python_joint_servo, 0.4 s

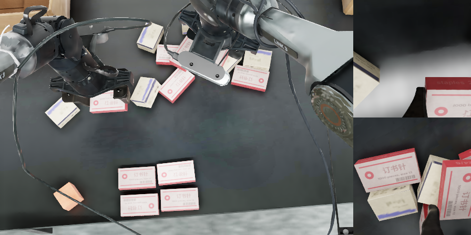R joints 36 126 -93 -11 57 -110, 383 -63 85, 15 -8 -98, 49 87 1, 52. L joints -17 109 -59 -17 44 -4, 293 147 72, -6 -19 -98, -4 -98 19, 68. Camera -3 -1 853, 31 3 -95, -3 -100 -4
right.servo_j([0.621, 2.197, -1.620, -0.192, 0.988, -1.916])
right.gripper.move(0.052)
left.servo_j([-0.302, 1.909, -1.033, -0.298, 0.773, -0.077])
left.gripper.move(0.068)

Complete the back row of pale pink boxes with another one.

right.servo_j([0.602, 2.282, -1.615, -0.189, 0.914, -1.918])
right.gripper.move(0.053)
left.gripper.move(0.060)
